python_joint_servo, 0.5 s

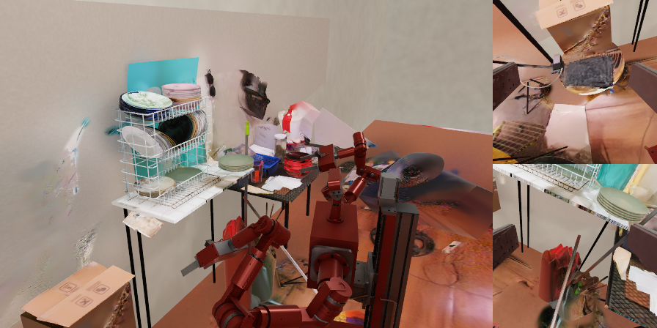R joints 142 29 -45 -112 125 101 23, 232 -486 133, 93 -2 -36, 9 -96 28, 94. L joints -24 53 115 112 90 140 -37, 475 399 68, 75 -6 -66, -34 -89 -31, 94. Torso joints 360. Base. Head 0 13. Camera 70 1336 794, 23 -91 -34, -97 -25 0
right.servo_j([2.483, 0.510, -0.794, -1.950, 2.180, 1.766, 0.407])
right.gripper.move(0.094)
left.servo_j([-0.426, 0.925, 2.000, 1.957, 1.572, 2.445, -0.650])
left.gripper.move(0.094)
torso.move(0.360)
base.move(0.000, 0.000, 0.000)
head.move(0.000, 0.234)

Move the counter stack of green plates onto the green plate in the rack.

base.move(0.022, 0.013, 0.049)
